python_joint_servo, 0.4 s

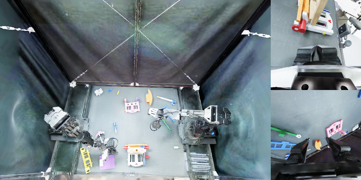R joints -15 -9 43 -15 34 -80, 125 -145 94, 25 32 -91, 18 91 37, 60. L joints -36 4 57 -39 -29 -4, -175 120 54, -21 -77 -60, -94 -2 35, 0. Camera -262 9 1215, 47 -1 -88, 2 -100 2
right.servo_j([-0.263, -0.163, 0.747, -0.270, 0.592, -1.389])
right.gripper.move(0.060)
left.servo_j([-0.622, 0.078, 0.996, -0.672, -0.500, -0.067])
left.gripper.move(0.000)

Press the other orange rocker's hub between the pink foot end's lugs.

right.servo_j([-0.515, 0.114, 0.377, -0.222, 0.894, -1.964])
right.gripper.move(0.061)
